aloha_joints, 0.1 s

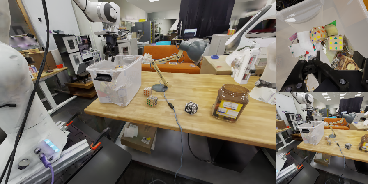R joints 6 18 9 -102 5 102 19, 529 163 305, -32 3 -95, 12 99 -1, 76. Camera -3 -472 476, 70 52 -49, 57 -82 -6
[0.112, 0.310, 0.150, -1.776, 0.079, 1.782, 0.340, 0.86]

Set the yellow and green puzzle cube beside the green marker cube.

[0.116, 0.392, 0.151, -1.748, 0.101, 1.826, 0.382, 0.87]
